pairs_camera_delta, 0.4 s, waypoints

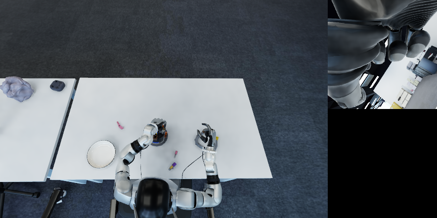R 202 105 912, -79 -60 9, 58 -80 -17, 36, tips -39 71 131, -37 119 130, -32 75 77, -47 78 73, -57 81 60. L 0 126 1033, 46 62 63, 30 -78 55, 18, tips 14 81 129, 12 112 129, 14 81 76, 29 84 75, 42 84 66. Camera 1121, 2 -48 -88

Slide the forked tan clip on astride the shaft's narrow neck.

R: position x=+0 y=+0 z=+0 rotation rx=+0.1 ry=-0.1 rz=+0.0 grip=+3 thumb thumb_x=+0 thumb_y=+0 thumb_z=+0 index index_x=+0 index_y=-1 index_z=+0 | L: position x=-7 y=-2 z=+0 rotation rx=-0.1 ry=+0.4 rz=+0.1 grip=-18 thumb thumb_x=+0 thumb_y=+0 thumb_z=+0 little little_x=+0 little_y=+0 little_z=+0
